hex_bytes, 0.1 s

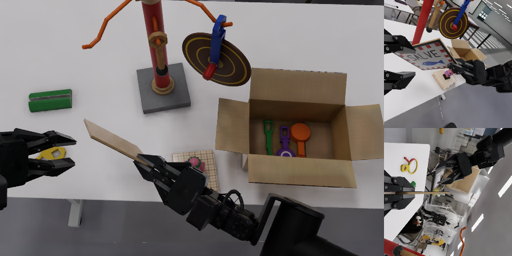R -91 671 226, -84 -4 54, 51 -35 78, 5. L -234 649 238, 77 55 33, -14 65 -75, 36. Camera 861, 0 91 40, 100 0 0

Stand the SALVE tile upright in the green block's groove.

7EE80782181280682EFFF800800800800800800ACC
